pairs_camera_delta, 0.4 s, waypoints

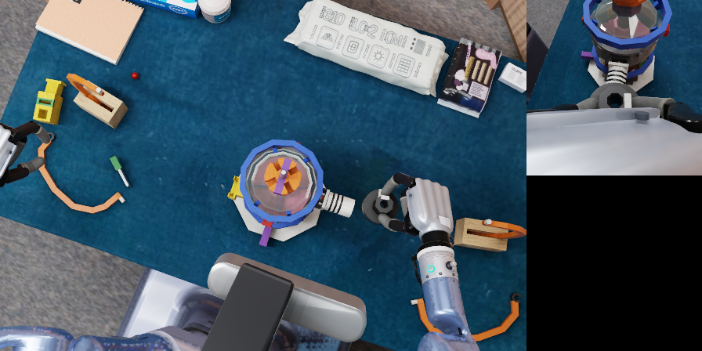R 224 55 1127, -70 1 71, 16 -97 17, 32, tips -23 80 134, -28 130 133, -29 84 76, -47 87 73, -63 88 64. L -388 -44 1074, 72 4 69, 29 -92 -26, 26, tips 32 85 133, 37 130 131, 36 85 76, 53 87 71, 71 91 66. Camera 1363, 0 -17 -99

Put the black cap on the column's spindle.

R: position x=-112 y=-79 z=-93 rotation rx=+0.0 ry=-3.8 rz=-23.4 grip=-32 thumb thumb_x=+0 thumb_y=+0 thumb_z=+0 index index_x=+0 index_y=+0 index_z=+0 | L: position x=+0 y=+0 z=+0 rotation rx=+0.1 ry=+0.0 rz=+0.0 grip=+6 index index_x=+0 index_y=+0 index_z=+0
